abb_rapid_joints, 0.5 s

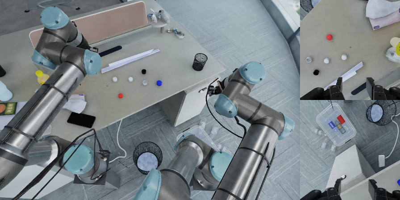R joints 54 -133 132 -106 -78 -30, 331 -313 1008, 34 0 -94, 7 100 3, 53. L joints 74 -110 112 -115 -86 -6, 467 328 1095, 40 -4 -92, 15 99 2, 47. Camera -154 11 1708, 53 1 -85, 5 -100 2
T_ROB_R: MoveAbsJ [54.2,-132.7,131.9,-105.6,-78.4,-29.7], vmax, fine, tool0;
T_ROB_R: g_MoveTo 53.4;
T_ROB_L: MoveAbsJ [73.6,-110.2,111.7,-114.7,-85.5,-6.4], vmax, fine, tool0;
T_ROB_L: g_MoveTo 47.0;

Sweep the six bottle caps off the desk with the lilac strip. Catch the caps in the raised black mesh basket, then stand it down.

T_ROB_R: MoveAbsJ [65.8,-117.3,148.7,-121.6,-84.2,-11.4], vmax, fine, tool0;
T_ROB_R: g_MoveTo 52.9;
T_ROB_L: MoveAbsJ [74.2,-86.4,98.7,-115.6,-90.1,15.6], vmax, fine, tool0;
T_ROB_L: g_MoveTo 46.7;
